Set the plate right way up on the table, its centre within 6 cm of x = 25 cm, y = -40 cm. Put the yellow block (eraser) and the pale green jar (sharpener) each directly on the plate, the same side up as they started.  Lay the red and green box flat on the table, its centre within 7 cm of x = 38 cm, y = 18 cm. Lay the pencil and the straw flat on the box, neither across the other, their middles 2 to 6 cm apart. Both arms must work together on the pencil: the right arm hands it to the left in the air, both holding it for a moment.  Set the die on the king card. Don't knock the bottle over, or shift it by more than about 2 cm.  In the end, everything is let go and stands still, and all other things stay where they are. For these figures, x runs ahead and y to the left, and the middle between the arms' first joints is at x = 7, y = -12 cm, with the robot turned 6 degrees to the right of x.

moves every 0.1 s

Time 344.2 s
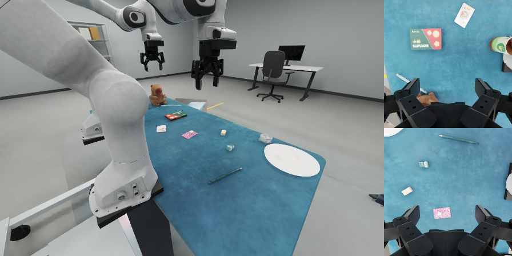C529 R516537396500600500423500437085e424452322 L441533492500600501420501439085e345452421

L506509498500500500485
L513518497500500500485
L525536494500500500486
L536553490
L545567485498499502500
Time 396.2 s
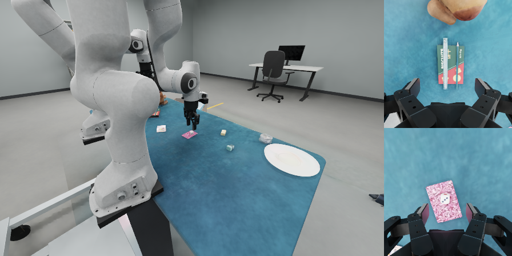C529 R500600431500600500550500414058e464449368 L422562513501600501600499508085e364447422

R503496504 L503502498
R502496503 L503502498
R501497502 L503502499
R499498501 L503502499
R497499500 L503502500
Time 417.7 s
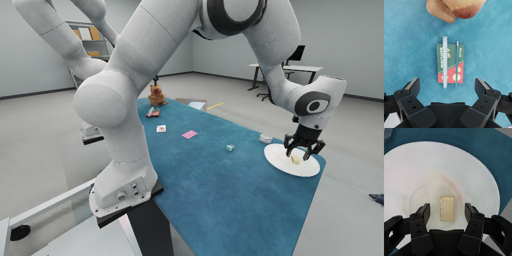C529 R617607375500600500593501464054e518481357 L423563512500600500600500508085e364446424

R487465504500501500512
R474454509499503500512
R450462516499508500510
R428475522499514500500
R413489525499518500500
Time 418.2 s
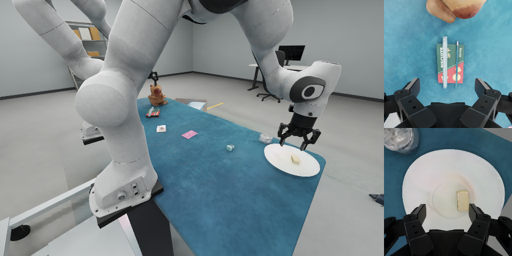C529 R607596379499600501590502457066e510471358 L423563512500600500600500508085e364446424

R408499525499519499500
R408502523499520499500
R411502521499520498500
R413500520499520498500
R415499520499520497500
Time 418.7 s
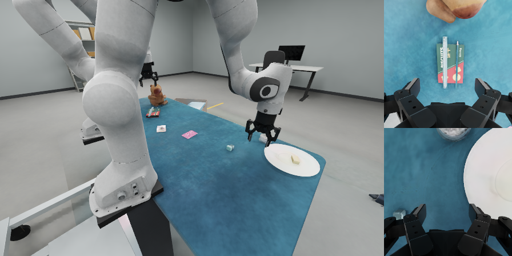C529 R575599390497600500578502437066e495459360 L423563512500600500600500508085e364446424

R421498518500519497500
R428498516500518497500
R444496511500515497500
R457496508500512497500
R476495503500508497500
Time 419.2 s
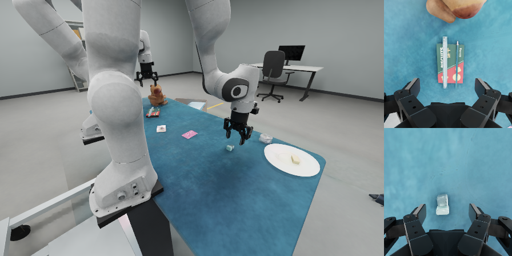C529 R552600396498600500565502424066e484453361 L423563512500600500600500508085e364446424

R488495500500505497500
R496495499500503498500
R500495499500502498500
R500496499
R500496499
R500496499
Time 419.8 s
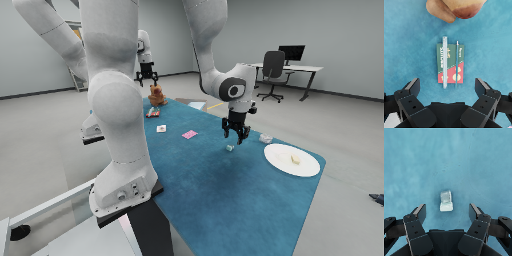C529 R551600396498600500563501422066e482452361 L423563512500600500600500508085e364446424

R499497499
R498498500
R498499500
hold
hold
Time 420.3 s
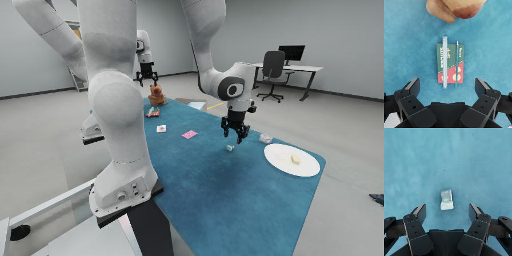C529 R550599396500600500563500422066e481452360 L423563512500600500600500508085e364446424

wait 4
R501509501500496500500
R501518503500493500500
R500525503500491500500
R500532504500489500500
R501532505500491501500
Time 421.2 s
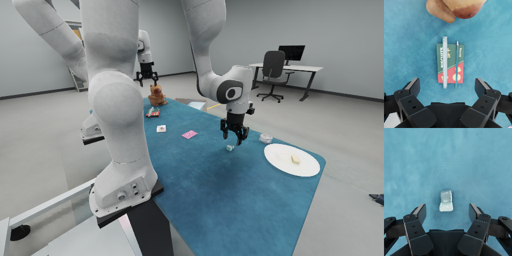C529 R550602396501600500567499426066e483453361 L423563512500600500600500508085e364446424

R501531505500493501500
R502523504500496502500
R504516504500497501500
R506511504500497501500
R507508505500497501500
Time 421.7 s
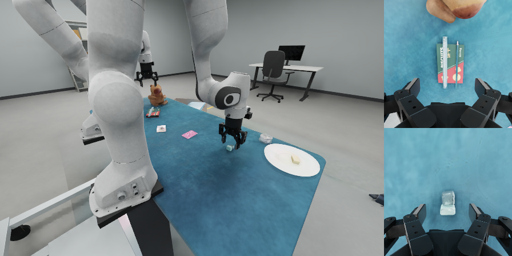C529 R549607396501600500569499428066e486455364 L423563512500600500600500508085e364446424

R506508505500497501500
R506508505
R505508504500498501460
R503508503500499501460
R502506501500499501460
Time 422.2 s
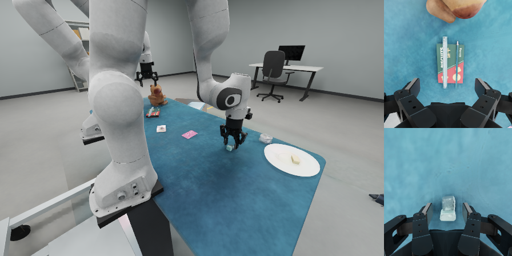C529 R550609397501600500571499429047e488456365 L423563512500600500600500508085e364446424

R501503500501500501460
R501499499501500500469
R500498499501501500478
R499498499500501500478
R498498500500501500478
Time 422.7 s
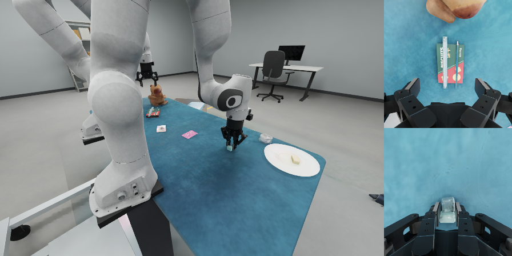C529 R550610397500600500571500430022e489457364 L423563512500600500600500508085e364446424

R498498500
R498498500
R498498500
R498498500
R498485500
R498472500
R515457495500507500490
R531445489500513500490
R554453480500528500490
R569466472500540500490
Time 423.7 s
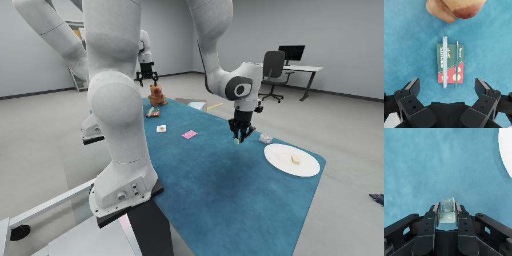C529 R560597395501600500559500419022e485454361 L423563512500600500600500508085e364446424

R579484468500548501490
R583497468500552501490
R586507471499553502490
R588512473499553502490
R584517476498549502490
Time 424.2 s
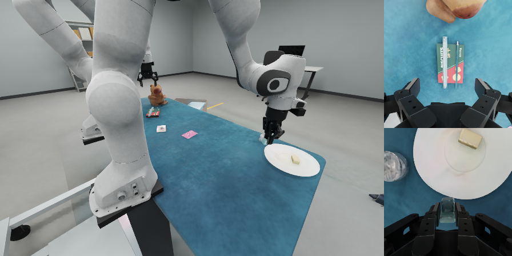C529 R589592383501600502497502400022e496460361 L423563512500600500600500508085e364446424

R579519478498545502490
R560528483498531502490
R543536488499518502490
R525534493499508501490
R514528496499504501490
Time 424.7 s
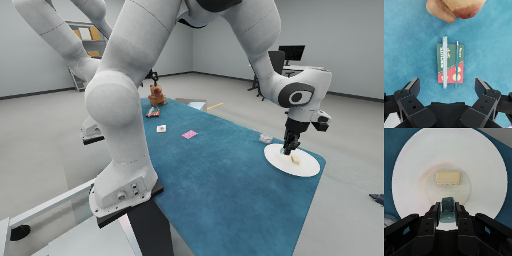C529 R606603378500600500467500406022e509473365 L423563512500600500600500508085e364446424

R509519499499503500490
R508512501
R508506501
R508502500
R508500499
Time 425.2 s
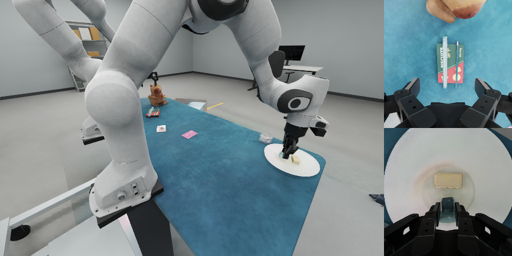C529 R606607378499600500466499406022e512476366 L423563512500600500600500508085e364446424

R507500499
R507500499
R506501498
R504502499
R502502499
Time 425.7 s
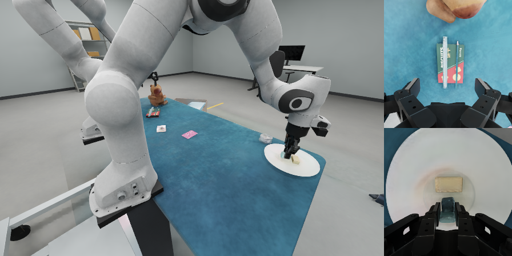C529 R608607378500600500464500407022e512477366 L423563512500600499600500508085e364446424

hold
hold
hold
hold
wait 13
R499499499500500500532
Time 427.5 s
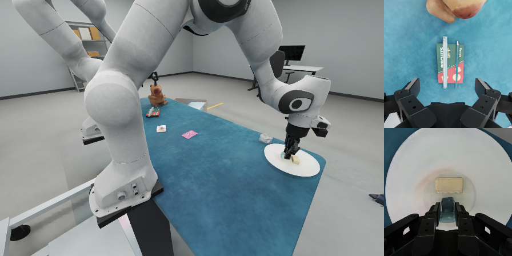C529 R608608378500600500464500407022e513477366 L423563512500600499600500508085e364446424

R499499499500500500532
R499499500500500500532
R499499499500500500521
R499499500500500500508
R499499500
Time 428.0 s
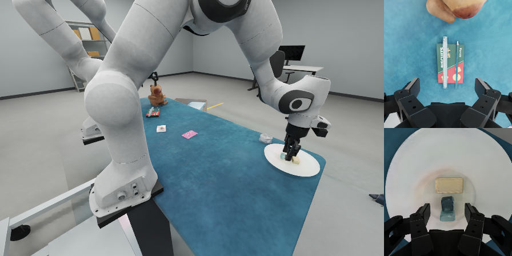C529 R608608378500600500464500407054e512477366 L423563512500600499600500508085e364446424

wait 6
R499489499
R499479499
R511465498500499500506
R521455497500497499506
R544463494499488494505
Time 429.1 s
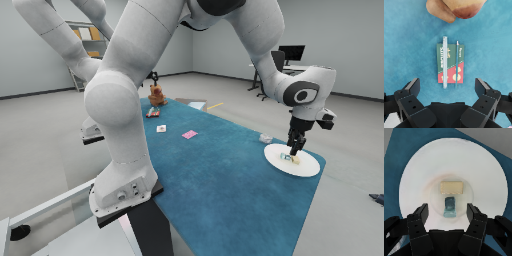C529 R612598378503600500466501406059e511475364 L423563512500600499600500508085e364446424

R563476492497480489500
R570494492496475487500
R572508494496474486500
R562517498497478489500
R552520500498482491500
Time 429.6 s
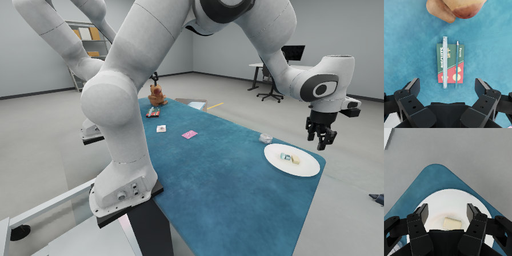C529 R633591375519598499491501400059e515478362 L423563512500600499600500508085e364446424

R536518502499487495500
R524513503499492497500
R515509503499495499500
R511507504500496499500
R510507504500496499500
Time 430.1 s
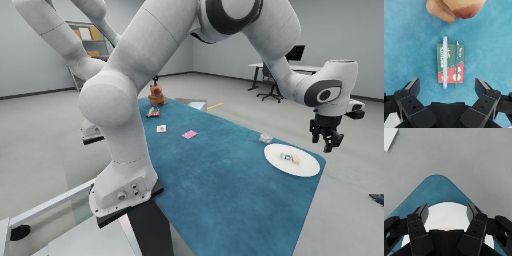C529 R638593375523597500497500400059e518483361 L423563512500600499600500508085e364446424

R509508503500496500500
R508508502
R506507501
R504505500
R501501501
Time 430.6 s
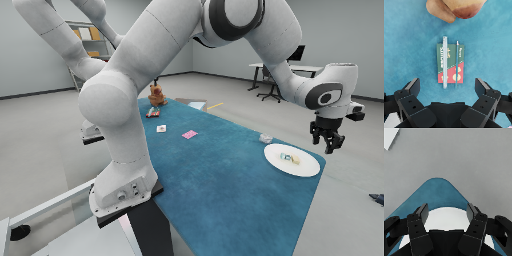C529 R640595375523597500501499400059e520486361 L423563512500600499600500508085e364446424

R499498501
R498497502
R497497501
R496498501
R496498501
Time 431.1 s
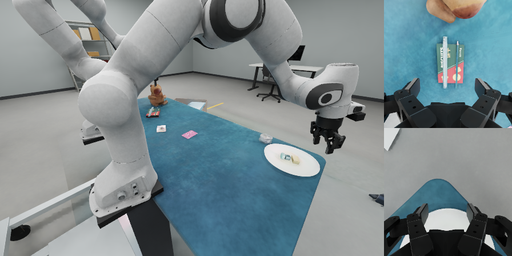C529 R641595375523597500501500400059e520486361 L423563512500600499600500508085e364446424

R497498500
R497498500
R498498500
R498498500
R498498500
R498498500
R498498500
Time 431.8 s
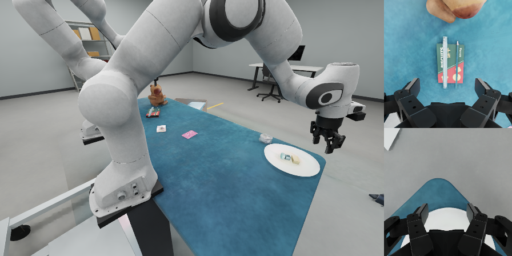C529 R641595375523597500500500400059e520486361 L423563512500600499600500508085e364446424

R498499500
R498500500
R498501499
R498501499
R498501500
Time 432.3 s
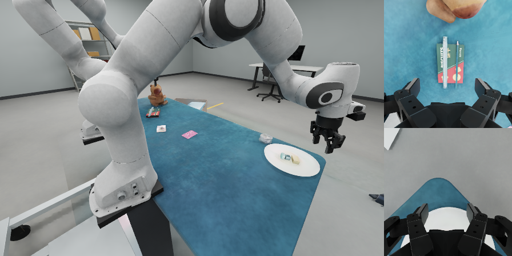C529 R640595375522597500500500400059e520486361 L423563512500600499600500508085e364446424

hold
hold
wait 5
R508507499500500498500
R515514498500500497500
R519526498500501497500
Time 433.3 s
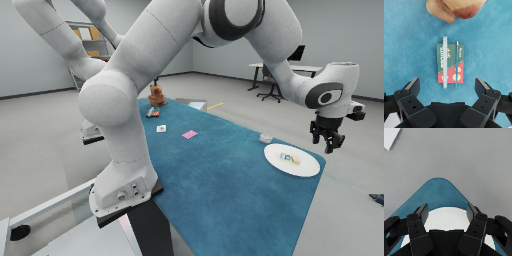C529 R640595375523597500500500400059e520486361 L423563512500600499600500508085e364446424

R522538497
R522542497
R521541498
R519535500
R517528501
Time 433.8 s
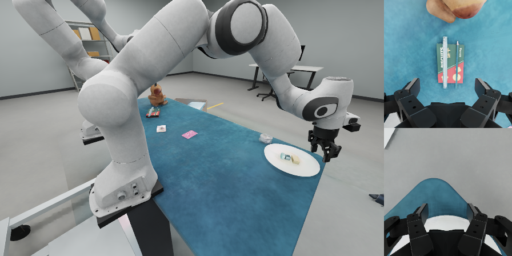C529 R642606374523597500500499400059e523493362 L423563512500600499600500508085e364446424

R515518501
R514511501
R514507500
R513505500
R513506500
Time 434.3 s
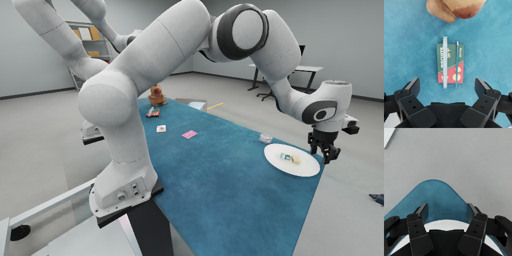C529 R643609375524597500500500400059e525496362 L423563512500600499600500508085e364446424

R511506500
R509505501
R507502501
R504499502
R501497502
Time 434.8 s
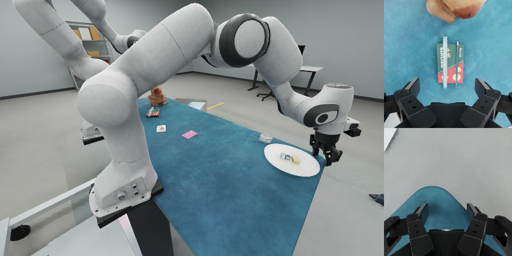C529 R646611375525597500500500400059e526500361 L423563512500600499600500508085e364446424

R499497501
R498498500
R497498499
R497499499
R497499499
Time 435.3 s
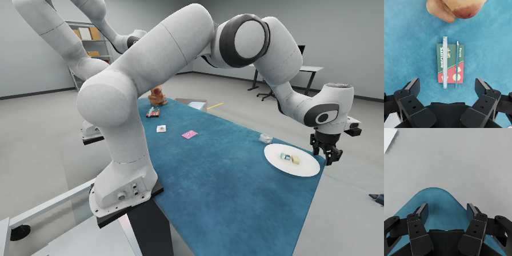C529 R647611375525597500500501400059e526500361 L423563512500600499600500508085e364446424

R497499499
R497499499
R497499499
R497499499
R497499499
R497499499
R497499499
R497498499
R498498500
R498498500
R499498500
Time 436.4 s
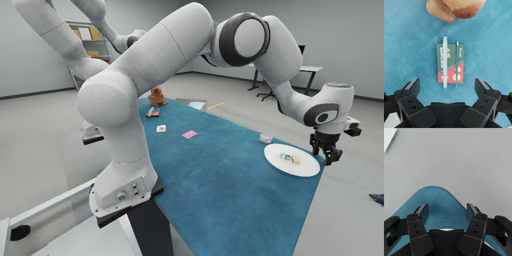C529 R646610375525597500499501400059e526499361 L423563512500600499600500508085e364446424

hold
hold
hold
hold
R494500500
R489500500499499501500
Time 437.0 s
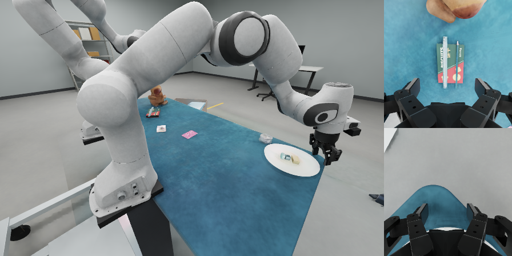C529 R645610375525597500499501400059e526499361 L423563512500600499600500508085e364446424

R484499500
R481497500499499501500
R477496499499500502500
R474496499
R468497498500500502500
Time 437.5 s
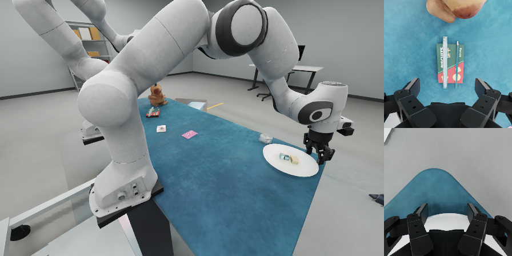C529 R637610375521598500500500400059e523493362 L423563512500600499600500508085e364446424

R463498498500500503500
R458499498500500504500
R455499499500500504500
R454499500500500504500
R454499501500500504500
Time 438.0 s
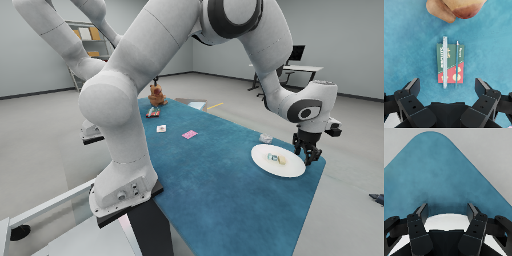C529 R624610375515599500500500400059e519484362 L423563512500600499600500508085e364446424

R454499501500500504500
R455498501500500503500
R455498501500500503500
R456498502501500503500
R456497502501499503500
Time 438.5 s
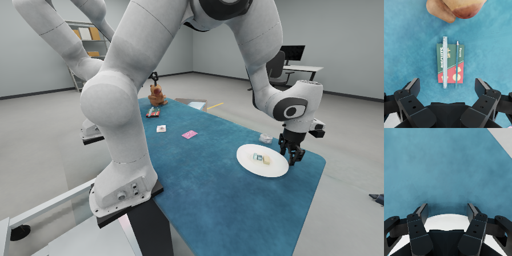C529 R605611375507600500500500400059e512475362 L423563512500600499600500508085e364446424

R457497502501500503500
R458497501500500503500
R458497501500500503500
R459497502500500502500
R459497502500500502500
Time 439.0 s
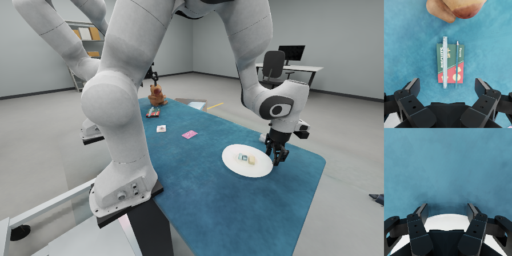C529 R588611375500600499499499400059e506468361 L423563512500600499600500508085e364446424

R459497502
R460497502
R460496503
R460496503
R460496503
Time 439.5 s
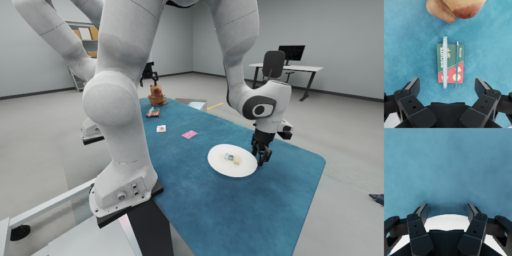C529 R572612375498600499499499400059e499462360 L423563512500600499600500508085e364446424

R460495503
R460495502
R460495502
R461495503501499497500
R461494503501499497500
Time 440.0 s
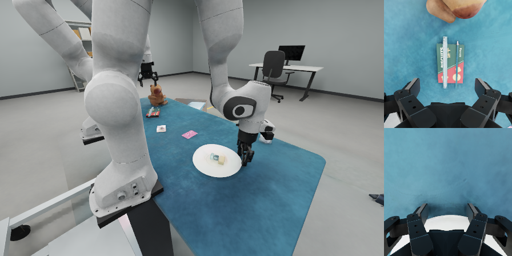C529 R555612374498600499499499400059e492457359 L423563512500600499600500508085e364446424

R462494504501499497500
R462494504
R462494504
R463495504
R466494505
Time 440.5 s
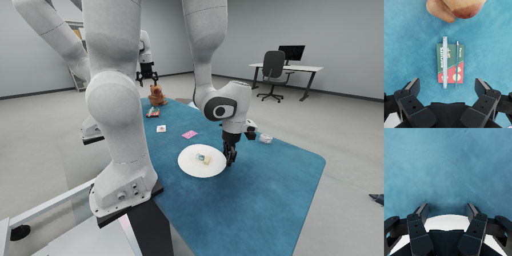C529 R539612374498600499499499400059e485453358 L423563512500600499600500508085e364446424

R469494505
R476494505
R483494505
R493495506
R500495506
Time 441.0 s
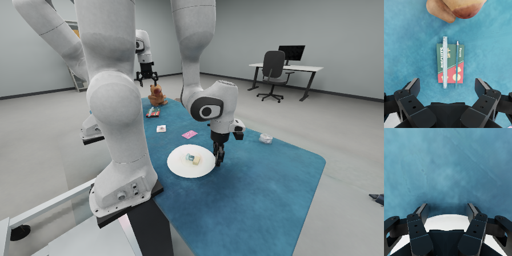C529 R528611374498600499499499400059e480451357 L423563512500600499600500508085e364446424

R505496506
R507496506
R508496507
R508496507
R507497506
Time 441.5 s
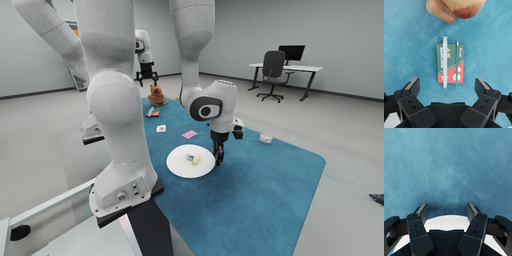C529 R529611375499600500500500400059e480451357 L423563512500600499600500508085e364446424

R505497504
R504498502
R503499501
R502500500
hold
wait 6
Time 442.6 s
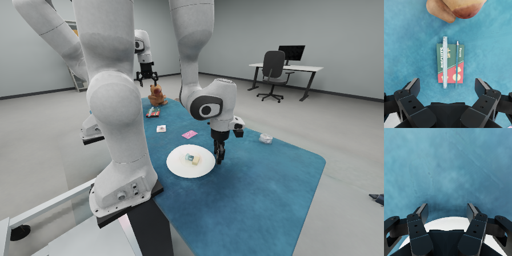C529 R530610376501600500500500400059e479450356 L423563512500600499600500508085e364446424

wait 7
R504491499
R508480499
R506457500500500500525
R502435501500500499525
R492416502501501499522
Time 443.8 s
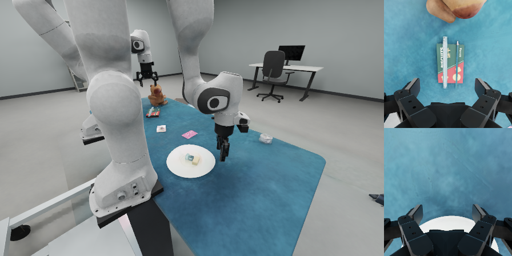C529 R532602375498600498500498400080e471448351 L423563512500600499600500508085e364446424

R483405504502500498509
R478406503503500497500
R475413503503500497500
R475434503503499497500
R477453504503499497500
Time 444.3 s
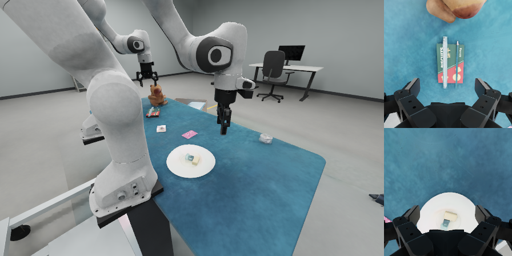C529 R529570374499600499499499400084e439446334 L423563512500600499600500508085e364446424

R482476504502499498500
R485492505
R488501505
R490504505
R491503506
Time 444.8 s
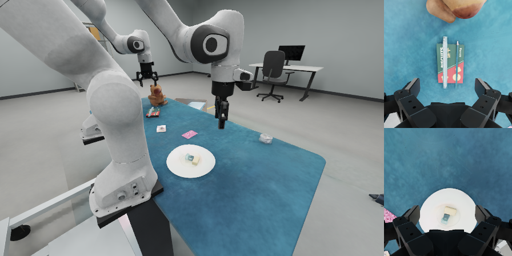C529 R527566374500600499499499400084e431448330 L423563512500600499600500508085e364446424

R492502506
R493501506
R495500504
R497499502
R499498501
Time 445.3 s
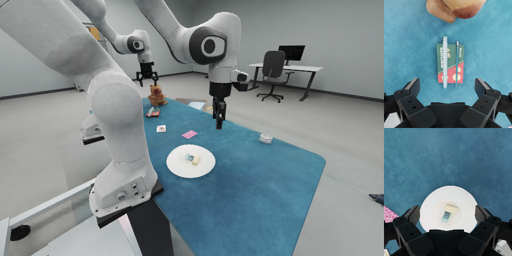C529 R525567375499600499500499400084e431448329 L423563512500600499600500508085e364446424

R500498501
hold
hold
hold
hold
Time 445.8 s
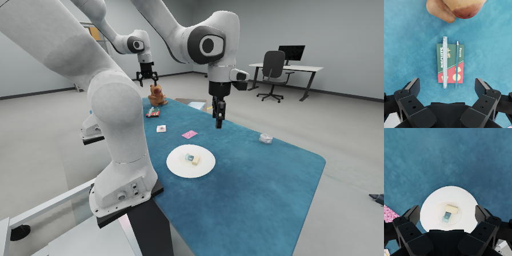C529 R525566375500600500500500400084e430448329 L423563512500600499600500508085e364446424

hold
hold
hold
hold
hold
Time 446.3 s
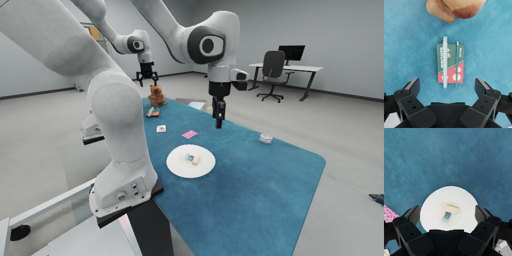C529 R525566375501600500500500400084e430448329 L423563512500600499600500508085e364446424

hold
hold
hold
hold
hold
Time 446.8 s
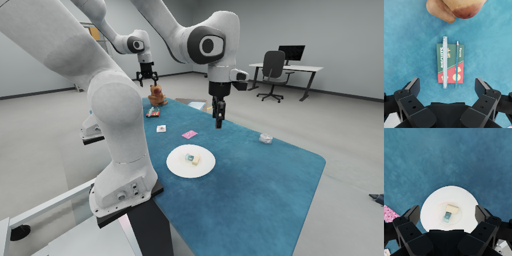C529 R525566376500600500500500400084e430448329 L423563512500600499600500508085e364446424

hold
hold
hold
hold
hold
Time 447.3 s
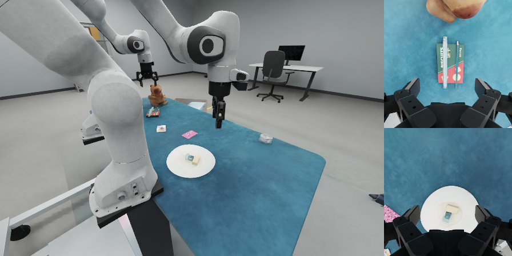C529 R525566376500600500500500400084e430448329 L423563512500600499600500508085e364446424

done
